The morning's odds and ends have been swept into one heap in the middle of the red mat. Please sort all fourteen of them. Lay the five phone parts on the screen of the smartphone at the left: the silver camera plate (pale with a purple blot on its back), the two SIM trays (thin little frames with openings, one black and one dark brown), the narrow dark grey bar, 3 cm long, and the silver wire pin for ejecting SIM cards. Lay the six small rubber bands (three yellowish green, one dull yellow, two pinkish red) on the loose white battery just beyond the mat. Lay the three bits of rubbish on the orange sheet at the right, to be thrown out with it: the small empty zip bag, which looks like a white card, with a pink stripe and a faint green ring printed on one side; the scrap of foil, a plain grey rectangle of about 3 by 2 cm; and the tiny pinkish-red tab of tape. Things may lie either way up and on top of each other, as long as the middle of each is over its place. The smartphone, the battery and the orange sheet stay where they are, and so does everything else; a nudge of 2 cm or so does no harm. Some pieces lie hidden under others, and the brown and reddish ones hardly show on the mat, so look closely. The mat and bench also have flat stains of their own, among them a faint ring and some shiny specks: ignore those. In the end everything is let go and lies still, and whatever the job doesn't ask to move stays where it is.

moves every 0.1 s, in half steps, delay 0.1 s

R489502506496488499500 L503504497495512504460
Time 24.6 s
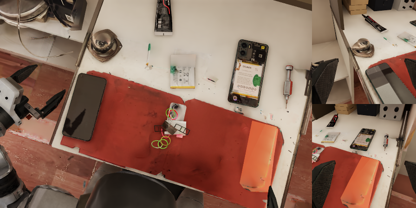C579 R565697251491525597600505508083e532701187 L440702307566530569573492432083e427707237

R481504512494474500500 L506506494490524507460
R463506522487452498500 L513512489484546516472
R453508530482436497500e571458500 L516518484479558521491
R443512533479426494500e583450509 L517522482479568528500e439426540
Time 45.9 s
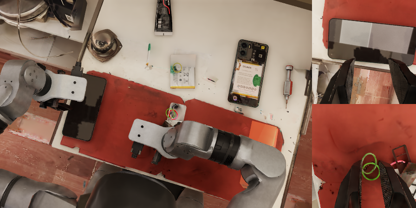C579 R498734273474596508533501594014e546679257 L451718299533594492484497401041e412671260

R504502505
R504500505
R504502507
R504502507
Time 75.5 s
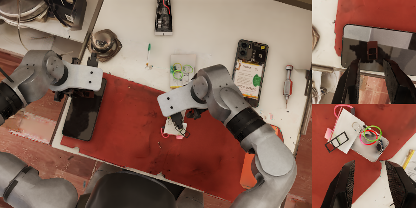C579 R514728291476596489461501592035e548671258 L456722305526596493486496401026e419661270

R497500446499428504500
R497498459499446504500
R497498470499460503500
R496498482499480503500
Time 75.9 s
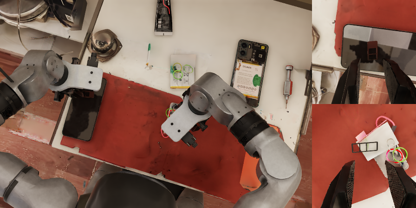C579 R514728282482596480427501568035e550670256 L456722305526596493486496401026e419661270

R495498491499492504500
R493496498
R494498500
R494498500
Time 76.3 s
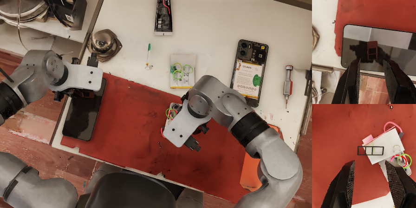C579 R514728281483596479424501565035e550670256 L456722305526596493486496401026e419661270

R494498500
R494496502
R497496503
hold
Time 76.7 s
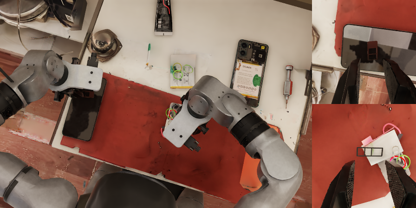C579 R514728281482596479424500565035e550671256 L456722305526596493486496401026e419661270

hold
hold
hold
R491502499500528500481
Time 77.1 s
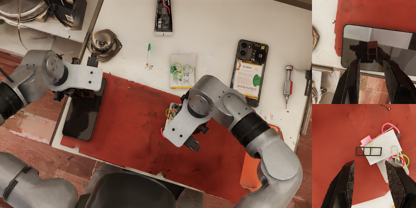C579 R514728281481596479424499565035e550671256 L456722305526596493486496401026e419661270

R480504498498558501481
R473504496498578501490
R472502496498584501500
R473502496500584500500
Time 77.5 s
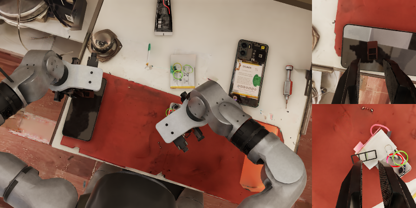C579 R511728281476596486450500586017e552671254 L456722305526596493486496401026e419661270

R475504495499584498500
R478504497499584498500
R480504496499584498500
R491510499499556498500
